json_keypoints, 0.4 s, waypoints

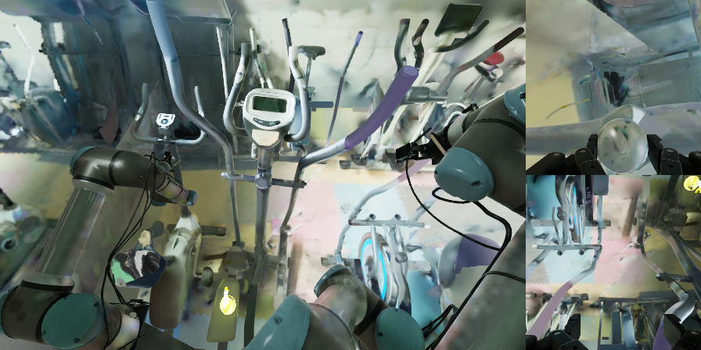R 373 -449 1435, 47 -1 -88, -1 100 -1, 87. L 842 494 872, 80 20 -56, 59 -16 79, 55. Camera -96 -59 1912, 64 2 -77, 4 -100 2
{"right": {"points": [316.4, -448.1, 1541.0, 373.5, -502.7, 1435.9, 372.7, -395.5, 1434.5]}, "left": {"points": [745.9, 470.5, 940.0, 864.4, 487.9, 901.9, 819.7, 500.0, 842.6]}}

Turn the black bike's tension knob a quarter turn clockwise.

{"left": {"points": [745.2, 470.5, 939.2, 857.9, 463.4, 884.2, 824.7, 524.5, 858.3]}}
